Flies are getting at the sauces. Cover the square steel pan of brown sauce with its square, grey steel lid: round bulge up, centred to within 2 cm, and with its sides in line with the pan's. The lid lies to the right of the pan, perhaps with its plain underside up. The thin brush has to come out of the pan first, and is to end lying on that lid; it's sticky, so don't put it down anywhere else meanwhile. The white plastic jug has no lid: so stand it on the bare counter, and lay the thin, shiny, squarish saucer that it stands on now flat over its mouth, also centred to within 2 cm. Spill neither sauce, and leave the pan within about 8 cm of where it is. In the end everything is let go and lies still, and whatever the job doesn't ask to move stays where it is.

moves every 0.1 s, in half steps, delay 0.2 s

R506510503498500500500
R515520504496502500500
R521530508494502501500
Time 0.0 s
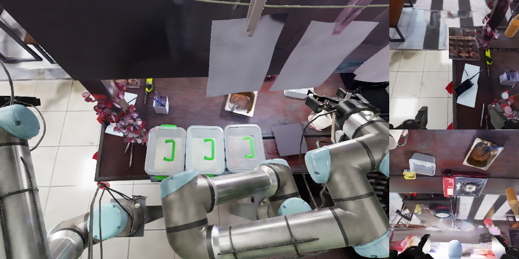C569 R602641339500553585400502498088 L364645330500589546600499502088

R525536509492502501500
R525534507492502501500
R525536509492502501493
R525538509492502501493
R527538509490504501493
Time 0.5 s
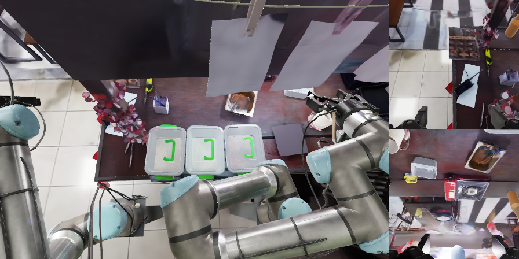C569 R604644340501556583400502499088 L364645330500589546600499502088

R527540509490504501490
R529540509490504501500
R529542511490504501500
R529542511490502503500
R525536509492502503500
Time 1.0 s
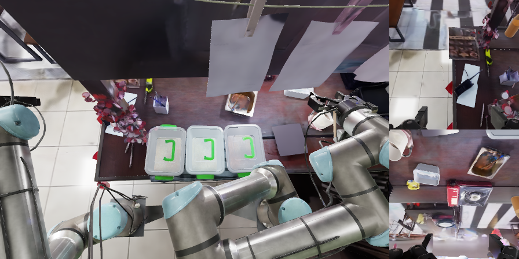C569 R609651341502560580400502501078 L364645330500589546600499502088

R525536509492502503500
R525536509492502501500
R527538509492502501500
R527540509490502501500
R529542509490504501500
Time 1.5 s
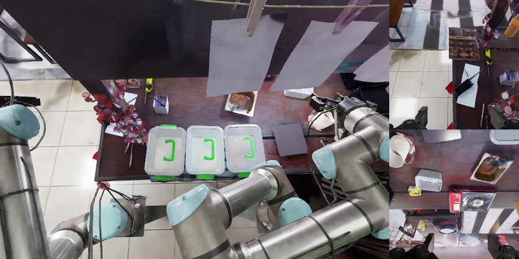C569 R612656343502563578400501502078 L364645330500589546600499502088

R529542509490504501500
R529542511490504501500
R525538509492502501500
R525538509492502501495
R525538509492502501495
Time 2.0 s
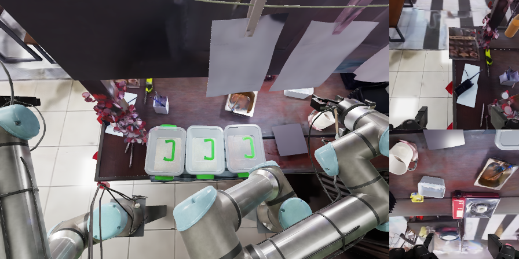C569 R616662344503567574400501504078 L364645330500589546600499502088

R527540509492502501495
R527540509490504501490
R527542509490504501500
R527542509490504501500
R529542511490502501500
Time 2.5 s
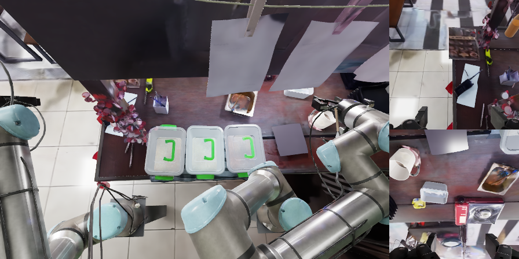C569 R620667345504570571400501505073 L364645330500589546600499502088

R525538509492502501504
R525538509492502501500
R525538509492502501500
R527538509492502501500
R527540509490504501496
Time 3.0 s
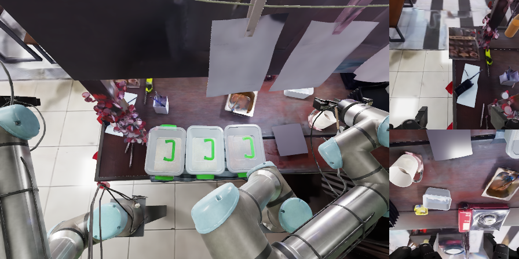C569 R624673347504573568400500506070 L364645330500589546600499502088

R529540509490504501495
R529542509490504503495
R529542511490504501490
R525536509492502501500
R525534509492502501500
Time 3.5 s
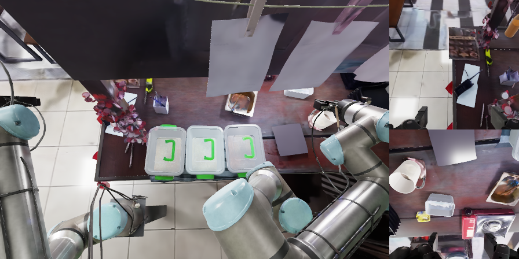C569 R629680348505577564400500508068 L364645330500589546600499502088

R527534509492502501500
R527536509492502501500
R529536511492502501500
R529538511490502501500
R531538511490504501500
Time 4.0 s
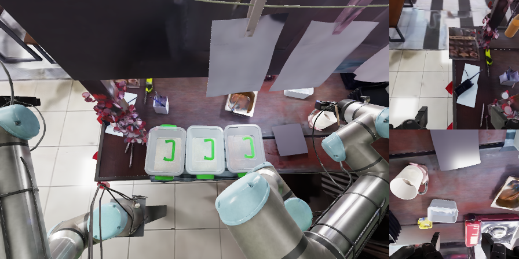C569 R632685349505579561400500509063 L364645330500589546600499502088

R531538511490504501500
R527534509492504501500
R527534509492502501500
R529534511492502501500
R531534511490502501500
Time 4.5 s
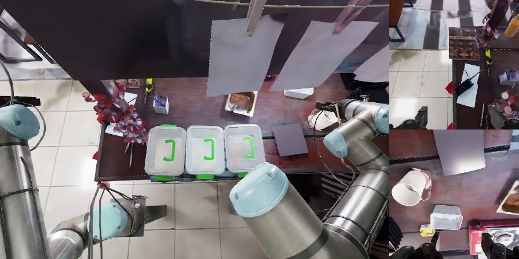C569 R637691351506582556401499511063 L364645330500589546600499502088

R531534511490502501500
R533536510490504501500
R533536510490504501500
R533536510490504501500
R529532511492502501500
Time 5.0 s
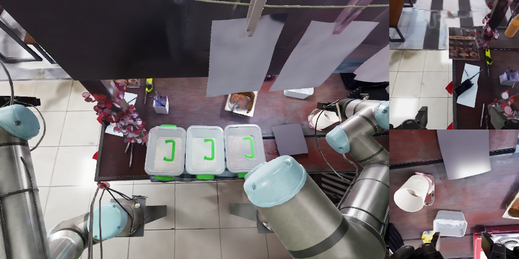C569 R641696352506585553401499512063 L364645330500589546600499502088

R529532511492502501492
R531530511490502501492
R533532510490502501492
R535532510490502501490
R536532512490504503500
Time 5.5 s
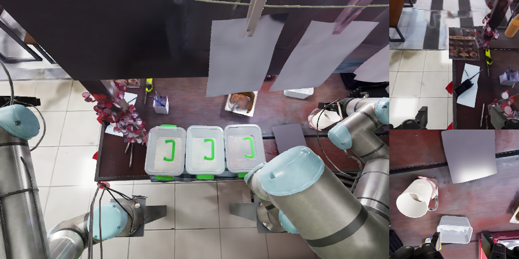C569 R646701354506588548401499513056 L364645330500589546600499502088

R536534512490504503500
R536534512490504503500
R531530511490502501500
R533530510490502501500
R533528510490502501500
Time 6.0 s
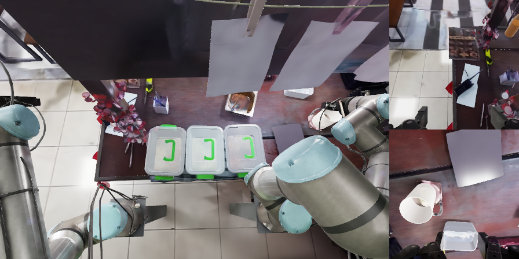C569 R651706355505590543401499515053 L364645330500589546600499502088

R535528510490502501500
R538530512490504503500
R538530512488504503500
R538532512488504503500
R537532510488504503500
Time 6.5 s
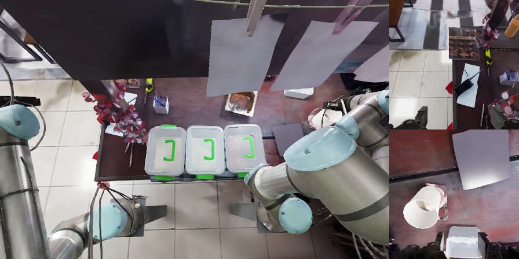C569 R656710357505592538401499517053 L364645330500589546600499502088

R533528510490502503500
R535526510490502503494
R535526510490502503494
R537526510488502503494
R539526510488502503490
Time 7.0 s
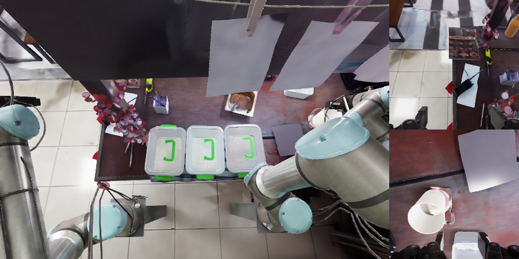C569 R661714358504594534402498518053 L364645330500589546600499502088

R542528511488504503500
R542528511488504503500
R542528511488504503500
R537524510490502501500
R537524510490502503500
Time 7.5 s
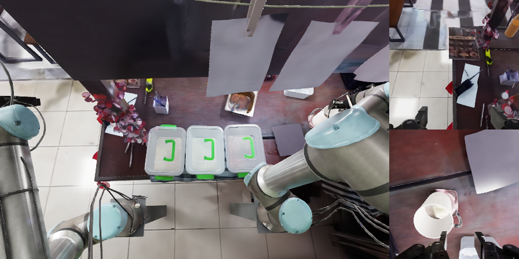C569 R667718360503596528402498520043 L364645330500589546600499502088

R537522510490502503500
R539524510488502503500
R540524512488504503500
R542524511488504503500
R542524511488504503500
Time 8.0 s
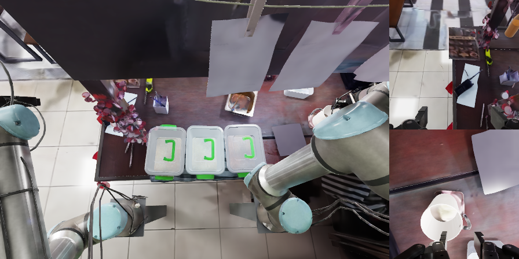C569 R673722361502597522402497521043 L364645330500589546600499502088

R542524511488504503500
R537522510488502503500
R537522510488502503500
R539522510488502503500
R539522510488502503500
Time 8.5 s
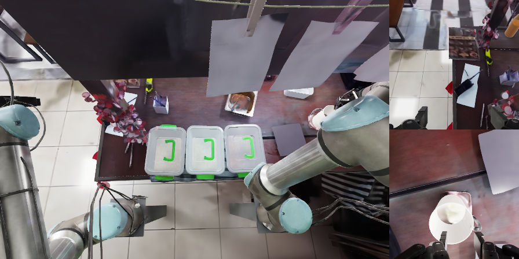C569 R679725363501599516403497523043 L364645330500589546600499502088

R539522510488502503500
R537522510490502503500
R533520510490502503500
R531520509492502503500
R527518507492502503500
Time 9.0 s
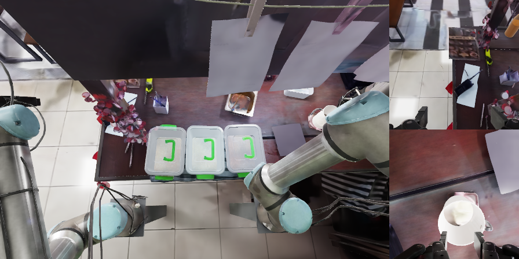C569 R685729364499599511403497524043 L364645330500589546600499502088

R525516507492502503500
R523514506492502503500
R517510504
R517510504496502500494
R515508504496502500494
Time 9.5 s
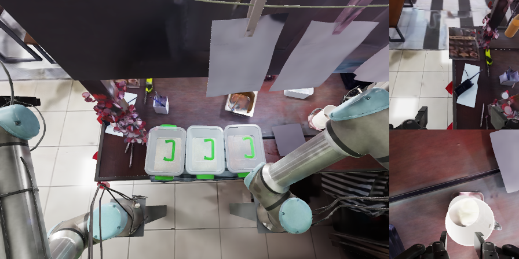C569 R689731365498600507403496525043 L364645330500589546600499502088

R515510504496502500494
R515508504
R513508505
R512508503496500500500
R510508503
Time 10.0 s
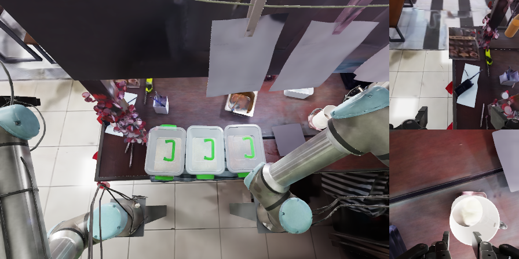C569 R691732366498600505404497526037 L364645330500589546600499502088

R510508503
R508506503496500502500
R508506503
R508506503
R508506501
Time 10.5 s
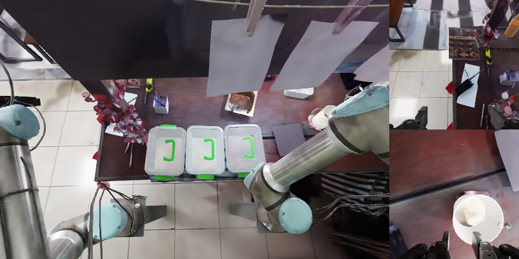C569 R692733366498600504404497526037 L364645330500589546600499502088

R508506501
R508506501498502500500
R508506501
R508506501
R508506501496502500500
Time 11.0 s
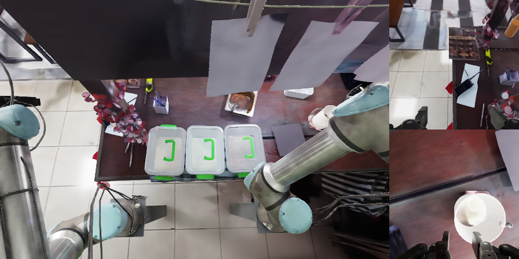C569 R693733367497600503404496526037 L364645330500589546600499502088

R508506501
R506504501
R504504502
R502502502
hold
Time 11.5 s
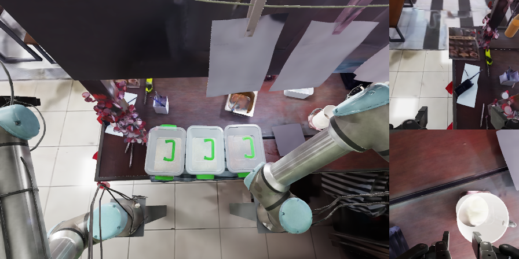C569 R694734367497600501404497527037 L364645330500589546600499502088

hold
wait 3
R499510492
R496520486
R496530480
R496532478
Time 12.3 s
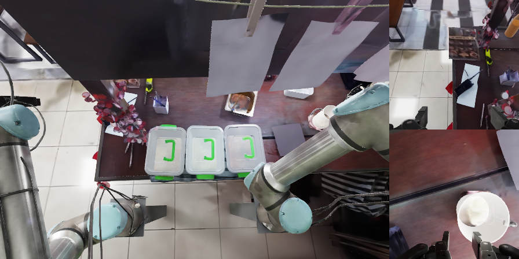C569 R695734367497600501404497527037 L364645330500589546600499502088

R496534478
R496534480
R496532480
R496532482
R496530484
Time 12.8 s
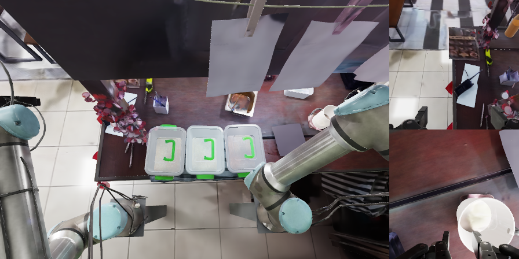C569 R694739364497600501404497527037 L364645330500589546600499502088

R496524486
R497522490
R499520492
R499520494
R500520496
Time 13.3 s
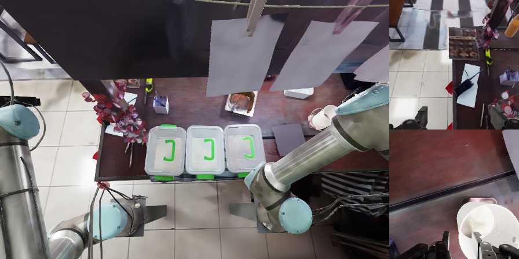C569 R693743362497600501404497527037 L364645330500589546600499502088

R500518496
R500516498
R500514498
R500514498
R500512498
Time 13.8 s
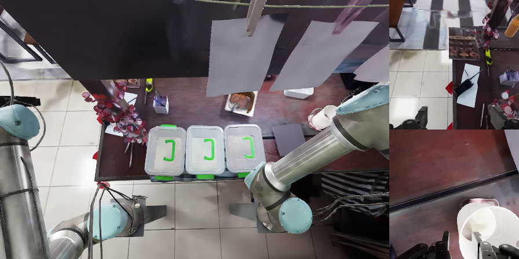C569 R693745362497600501404497527037 L364645330500589546600499502088

R500512498
R502512498
R502510498
R502510498
R500510498
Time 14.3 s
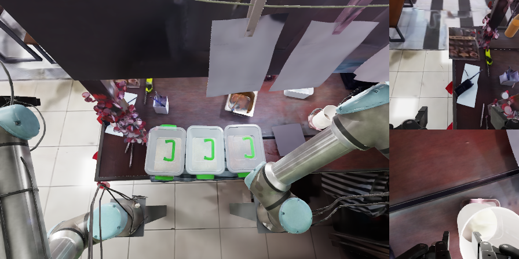C569 R693747362497600501404497527037 L364645330500589546600499502088

R500510498
R500510498
R500510498
R500510498
R500508498
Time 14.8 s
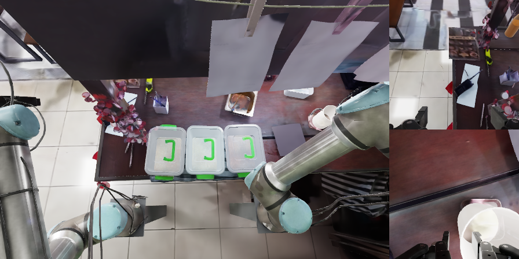C569 R693749362497600501404497527037 L364645330500589546600499502088

R500508498
R500506498
R500504498
R500504498500500500464
R500502498500500500464
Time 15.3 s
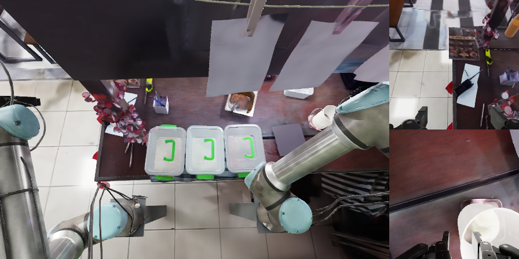C569 R693750362497600501404497527037 L364645330500589546600499502088

R500502498500500500464
hold
R502500498500500500476
R502500500500500500490
hold
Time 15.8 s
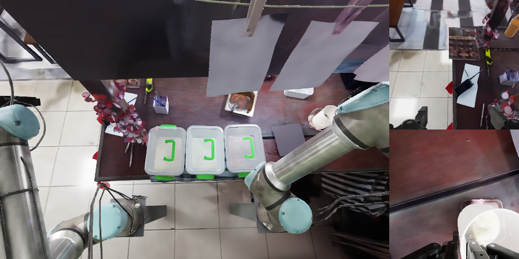C569 R693750362497600501404497527005 L364645330500589546600499502088

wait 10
R505476493
R509454487500504500496
R516454478500506500496
R523458471500510500496
R527470467502510500496
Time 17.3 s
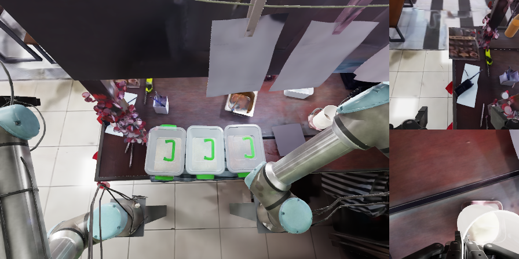C569 R693749361496600501404496528005 L364645330500589546600499502088

R528480465502512500496
R528486463502512500496
R528490461500512500496
R528492461500512500496
R525492469500510498496
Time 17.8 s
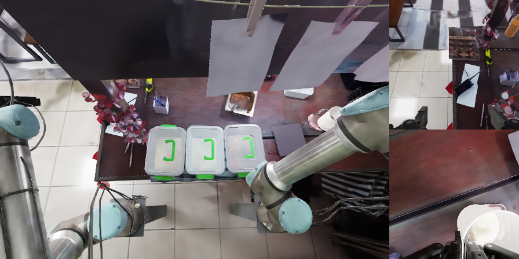C569 R697745356496600501406496533005 L364645330500589546600499502088

R525494469500510498496
R525494467500512498496
R526494465502512498496
R528494463502512500496
R528494463502512500496
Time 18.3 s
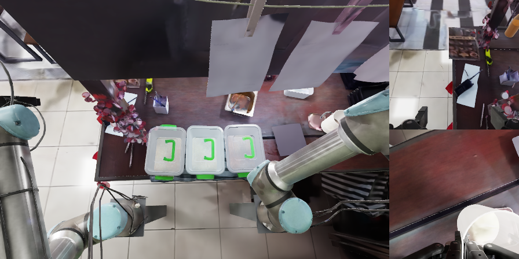C569 R701745350497600501408496539005 L364645330500589546600499502088

R528494463500512500496
R530494460500514500496
R525494467500512500496
R525494467500512500496
R524494465500512498496
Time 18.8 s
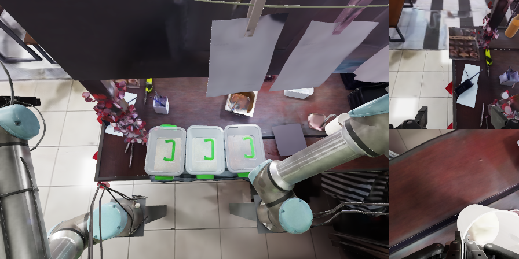C569 R705745344496600502410496544005 L364645330500589546600499502088

R526494463500512498496
R528494463500512498496
R530494460502512498496
R530494460502512500496
R530494460502512500496
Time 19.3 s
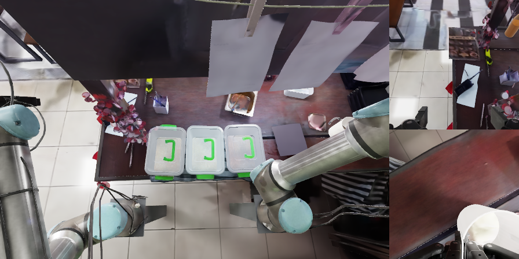C569 R708745339497600501413496549004 L364645330500589546600499502088

R525494467500510500496
R525494467500510500496
R525494467500512500496
R526494465500512500496
R528494463500512498496
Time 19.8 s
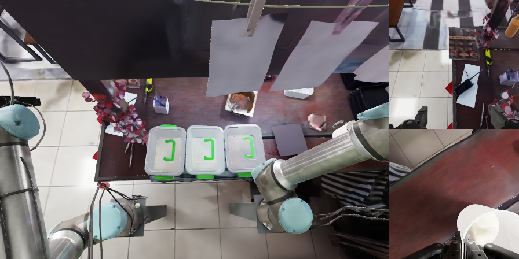C569 R713745333497600502416496554004 L364645330500589546600499502088

R530494462500512498496
R528494465500512498496
R527494467500512498496
R523496471502510500496
R521498474502508500496
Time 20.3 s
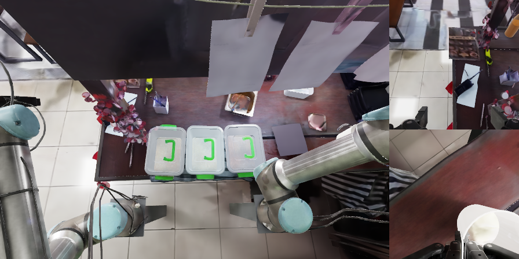C569 R716745328497600502419496559004 L364645330500589546600499502088

R519500476502508500496
R516502478500506500496
R514504480500506500496
R512506483
R512504485500506500496
